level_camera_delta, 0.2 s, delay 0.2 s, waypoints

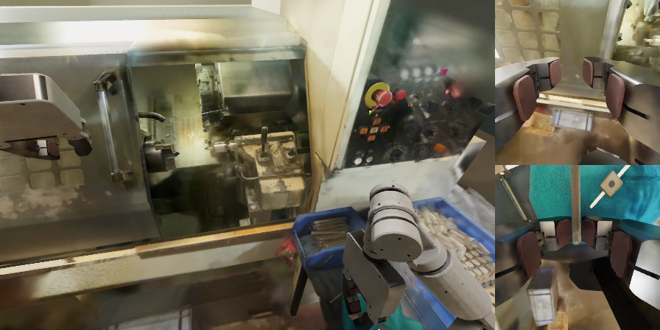R 318 756 276, 11 99 -9, 16 -11 -98, 20. L -407 300 449, -30 72 63, 93 8 35, 44. Base. Camera 806, 0 60 80, 100 0 0

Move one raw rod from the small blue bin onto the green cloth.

R500504500500500501499 L499499500500500498501 B500500499
